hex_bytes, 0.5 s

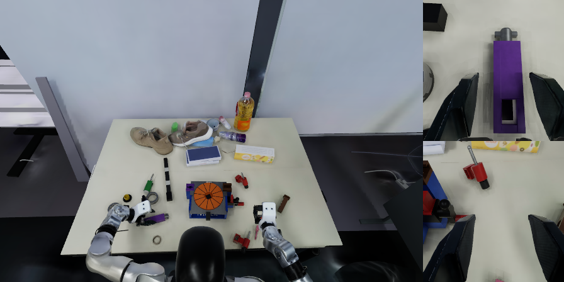R 235 859 384, -3 45 89, 100 0 3, 47. L -225 952 375, 69 70 22, 30 0 -96, 46. Camera 987, 2 75 66, 100 -3 0

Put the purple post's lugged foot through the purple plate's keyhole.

8008008008008008006EE7FF8008F780080080074A
